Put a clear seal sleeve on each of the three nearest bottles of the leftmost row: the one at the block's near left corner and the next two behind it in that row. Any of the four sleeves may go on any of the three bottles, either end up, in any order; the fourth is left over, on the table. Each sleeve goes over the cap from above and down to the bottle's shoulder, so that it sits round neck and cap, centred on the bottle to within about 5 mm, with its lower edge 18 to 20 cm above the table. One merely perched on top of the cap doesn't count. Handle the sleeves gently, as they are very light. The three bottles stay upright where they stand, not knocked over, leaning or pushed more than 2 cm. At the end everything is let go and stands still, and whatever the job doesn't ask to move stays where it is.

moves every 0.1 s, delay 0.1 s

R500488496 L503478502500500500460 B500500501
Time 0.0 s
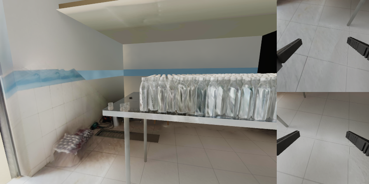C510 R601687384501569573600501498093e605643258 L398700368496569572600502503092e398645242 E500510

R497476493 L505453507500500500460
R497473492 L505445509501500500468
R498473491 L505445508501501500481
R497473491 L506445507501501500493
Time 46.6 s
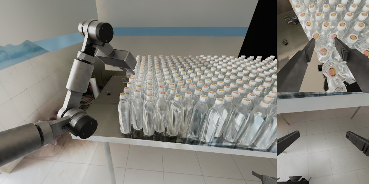C529 R624636325519569570596500474093e610637227 L489563416537570561586500448037e446567335 E514530

L500504500
L500503500
L500503500e495502502
L500503500e494502503
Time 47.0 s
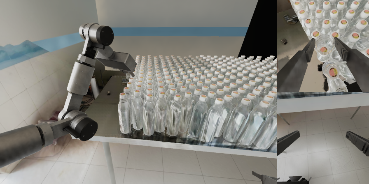C529 R624636325519569570596500474093e610637227 L489565416536571560586500449037e446569335 E514530

L499504500
L500504500
L500504500
L500503500
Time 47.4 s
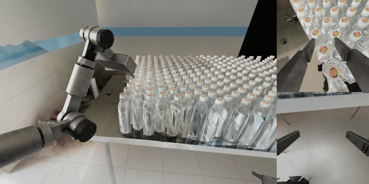C529 R624636325519569570596500474093e610637227 L489567416536571560586500448037e445570336 E514530

L500503500
L500503500
L500503500
hold
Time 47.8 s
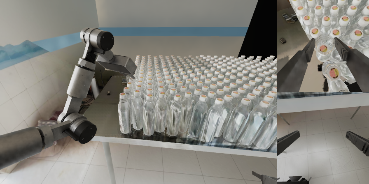C529 R624636325519569570596500474093e610637227 L489569416536571560586500448037e445572335 E514530

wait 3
L499501501
L497502501
L498506501
L500509501
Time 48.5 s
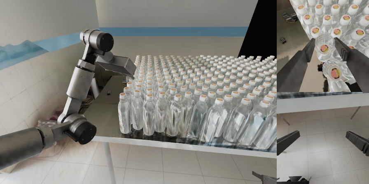C529 R624636325519569570596500474093e610637227 L488570416536571560586500449037e444573335 E514530

L500510500
L500508500
L500507500
L499507500
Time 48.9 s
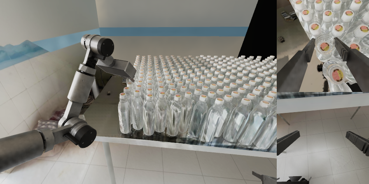C529 R624636325519569570596500474093e610637227 L488573416536571560586500449037e444576335 E514530

L500506500
L500505500
L500505500
L500505500
